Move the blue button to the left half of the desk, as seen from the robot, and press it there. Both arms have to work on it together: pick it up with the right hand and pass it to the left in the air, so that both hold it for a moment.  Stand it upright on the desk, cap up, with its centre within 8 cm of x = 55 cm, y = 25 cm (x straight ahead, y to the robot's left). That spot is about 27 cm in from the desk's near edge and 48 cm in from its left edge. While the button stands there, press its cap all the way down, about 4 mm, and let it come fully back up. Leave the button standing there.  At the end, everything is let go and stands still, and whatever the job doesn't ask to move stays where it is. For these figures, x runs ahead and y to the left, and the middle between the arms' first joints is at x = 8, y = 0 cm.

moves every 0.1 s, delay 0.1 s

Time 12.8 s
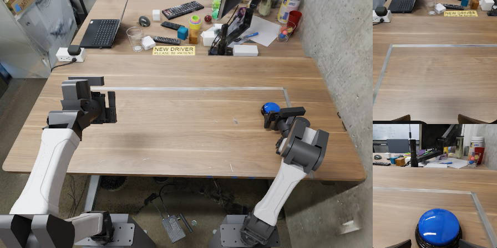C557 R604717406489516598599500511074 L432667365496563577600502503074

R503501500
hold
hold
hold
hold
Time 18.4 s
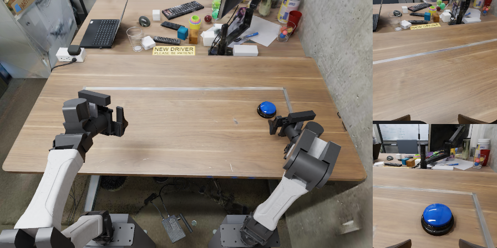C557 R603707392482518597598502518074 L442675364526549583596496472074

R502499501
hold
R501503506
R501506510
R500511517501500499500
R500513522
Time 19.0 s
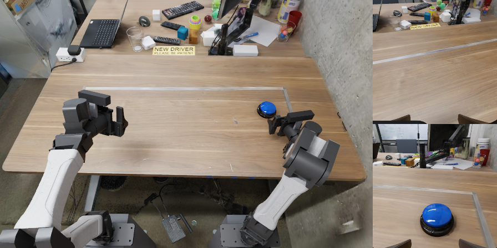C557 R603709394482518597598501518074 L442675364527549583596496472074

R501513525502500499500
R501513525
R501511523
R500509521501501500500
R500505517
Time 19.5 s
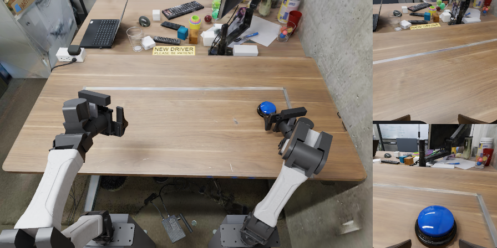C557 R602715403481517597598499519074 L442675364527549583596496472074

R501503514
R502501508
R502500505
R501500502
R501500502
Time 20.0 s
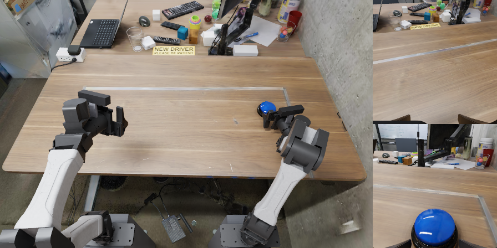C557 R602716407482517597598498519074 L442675364527549583596496472074

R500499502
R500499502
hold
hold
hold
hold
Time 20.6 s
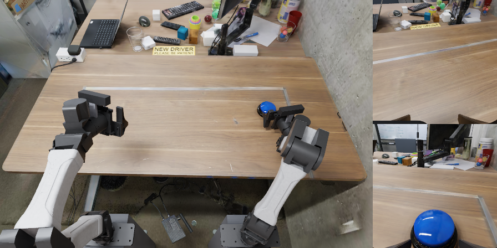C557 R602716407482516597598499518074 L442675364526549583596496472074

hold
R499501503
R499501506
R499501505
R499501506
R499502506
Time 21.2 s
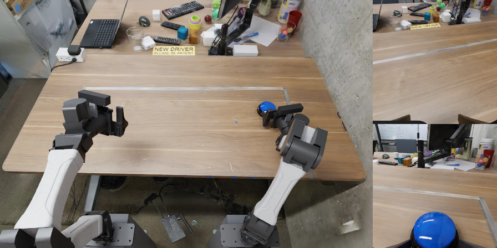C557 R602716409482516597598498519074 L442675364526549583596496472074

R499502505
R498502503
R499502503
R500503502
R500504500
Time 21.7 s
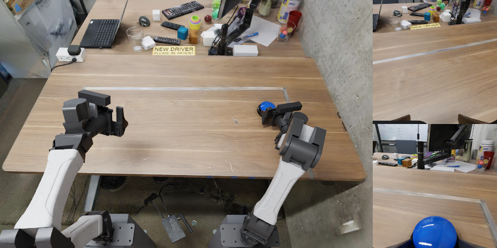C557 R601716411482515597598498519074 L442675364526549583596496472074

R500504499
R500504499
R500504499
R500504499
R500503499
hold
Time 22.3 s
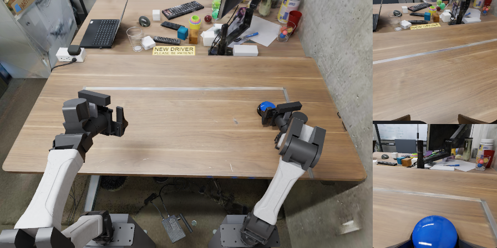C557 R601716412482516597598498518074 L442675364526549583596496472074

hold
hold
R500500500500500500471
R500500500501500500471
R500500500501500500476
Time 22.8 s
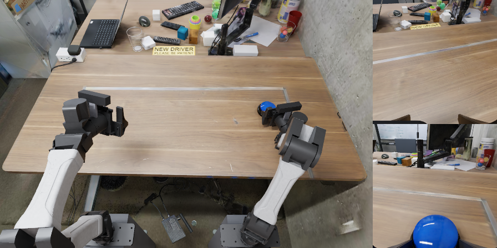C557 R601717411482516597598499518070 L442675364526549583596496472074

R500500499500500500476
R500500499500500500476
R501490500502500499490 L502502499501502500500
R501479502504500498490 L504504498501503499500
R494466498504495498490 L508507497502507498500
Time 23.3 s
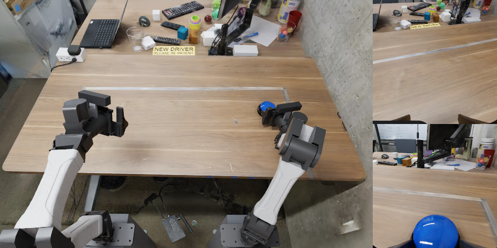C557 R601717412482516597598499518070 L442675364527549583596496471074

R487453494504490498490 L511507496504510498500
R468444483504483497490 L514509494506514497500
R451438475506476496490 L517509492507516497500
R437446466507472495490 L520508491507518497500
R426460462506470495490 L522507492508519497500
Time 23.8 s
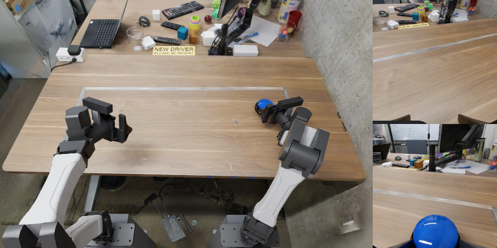C557 R593706407470517594595501530070 L446682363539545580591492460074

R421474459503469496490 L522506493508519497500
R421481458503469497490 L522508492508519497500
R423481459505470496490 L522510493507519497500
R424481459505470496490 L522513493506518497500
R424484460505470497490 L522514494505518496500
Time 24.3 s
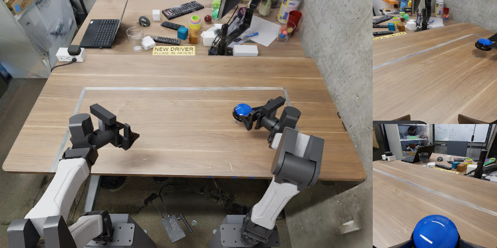C557 R565700394439518577579502561070 L454686361558535574580493441074

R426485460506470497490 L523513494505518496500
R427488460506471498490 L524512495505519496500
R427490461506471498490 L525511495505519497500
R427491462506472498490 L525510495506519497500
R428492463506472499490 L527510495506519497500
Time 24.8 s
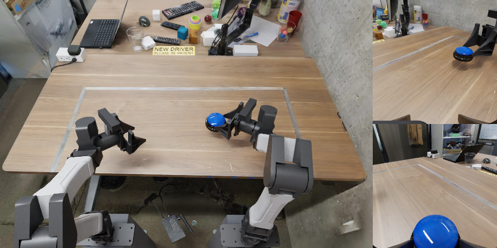C557 R535699381416520550552502586070 L461692361573527563567494426074

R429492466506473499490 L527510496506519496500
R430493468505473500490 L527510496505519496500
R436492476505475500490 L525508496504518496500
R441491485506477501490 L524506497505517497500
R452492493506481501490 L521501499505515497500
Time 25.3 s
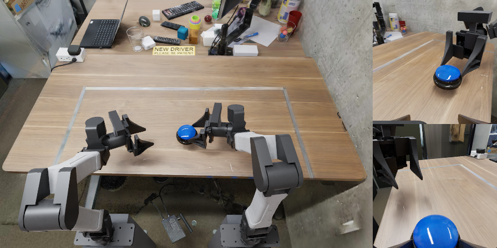C557 R505701369404521518519503598070 L469697361586519548549496413074

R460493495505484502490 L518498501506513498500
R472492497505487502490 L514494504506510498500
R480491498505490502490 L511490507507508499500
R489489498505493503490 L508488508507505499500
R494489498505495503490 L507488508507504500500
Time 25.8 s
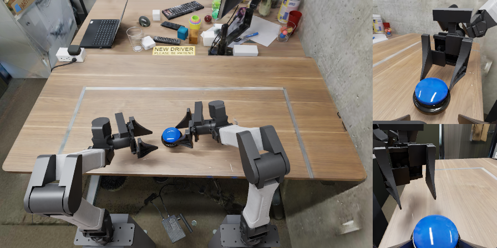C557 R492702367403522503504503600070 L474700360591516537539495408074

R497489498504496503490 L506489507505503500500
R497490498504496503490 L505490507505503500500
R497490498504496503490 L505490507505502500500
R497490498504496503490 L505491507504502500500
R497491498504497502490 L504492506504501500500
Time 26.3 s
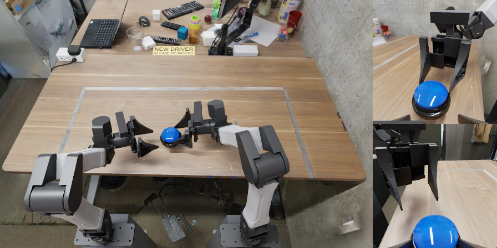C557 R491701367402521502502502600070 L475698360592515536537497407074

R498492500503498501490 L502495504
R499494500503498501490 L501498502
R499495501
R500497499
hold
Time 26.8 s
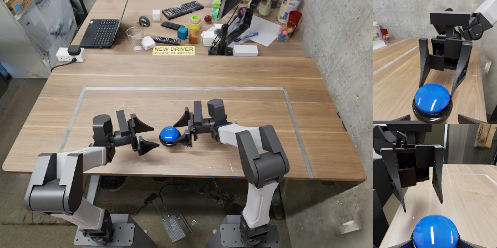C557 R491700367402519500499499600070 L475697361592514536536500407074

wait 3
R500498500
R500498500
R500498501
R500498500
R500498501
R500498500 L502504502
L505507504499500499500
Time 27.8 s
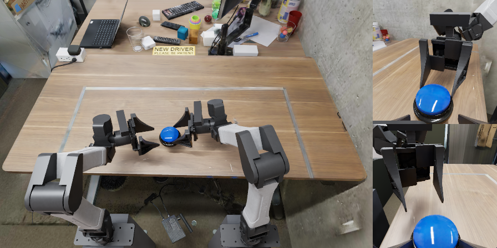C557 R491700367402519499499499600070 L476697362592514536536501407074

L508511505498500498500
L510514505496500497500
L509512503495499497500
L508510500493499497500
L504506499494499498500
